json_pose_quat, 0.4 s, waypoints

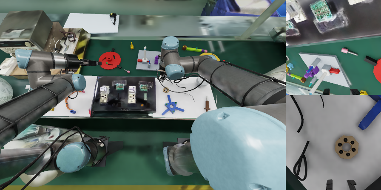R 472 -142 82, -3 -6 -100, -78 63 -1, 21. L 497 274 225, 43 -66 -62, 44 75 -49, 30. Camera 76 1 753, 38 0 -93, 1 -100 0
{"right": {"position": [0.472, -0.142, 0.082], "rotation": [0.029, 0.431, -0.901, 0.020], "gripper": 0.021}, "left": {"position": [0.497, 0.274, 0.225], "rotation": [0.295, 0.140, 0.888, -0.324], "gripper": 0.030}}

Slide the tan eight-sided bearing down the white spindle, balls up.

{"right": {"position": [0.434, -0.165, 0.063], "rotation": [-0.002, 0.386, -0.922, -0.001]}, "left": {"gripper": 0.031}}
